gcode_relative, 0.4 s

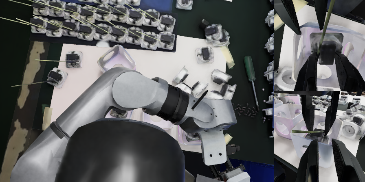R 85 -186 80, 85 49 -18, 50 -87 0, 17. L 121 -153 67, -13 -2 -99, -28 96 2, 22. Camera 86 -4 703, 18 2 -98, 13 -99 0

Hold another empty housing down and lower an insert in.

T1 G91 G1 X0.0 Y0.0 Z0.0 A0.0 B0.0 C0.0 S16.4
T2 G91 G1 X0.5 Y-0.3 Z-14.7 A-0.1 B-0.1 C-0.3 S18.8
